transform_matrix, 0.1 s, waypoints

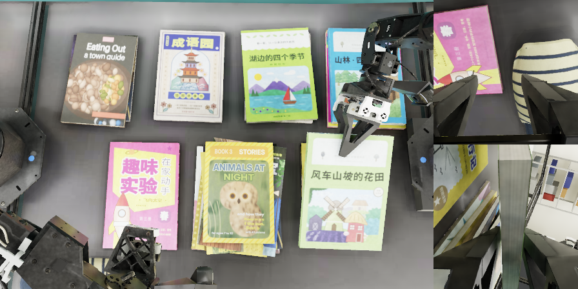R 9 -218 113, -90 27 -36, -38 -3 93, 14. L -208 125 148, 13 -3 -99, -98 13 -13, 37. Camera -169 0 809, 25 2 -97, 2 -100 -2
right matrix: -0.238 -0.375 -0.896 0.009 -0.963 -0.026 0.267 -0.218 -0.123 0.927 -0.355 0.113; gripper: 0.014
left matrix: -0.136 -0.982 0.128 -0.208 -0.991 0.133 -0.031 0.125 0.013 -0.131 -0.991 0.148; gripper: 0.037

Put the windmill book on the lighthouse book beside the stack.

right matrix: -0.239 -0.359 -0.902 0.007 -0.966 -0.007 0.259 -0.222 -0.100 0.933 -0.345 0.102; gripper: 0.000
left matrix: -0.137 -0.984 0.117 -0.213 -0.990 0.134 -0.034 0.129 0.017 -0.120 -0.993 0.151; gripper: 0.036
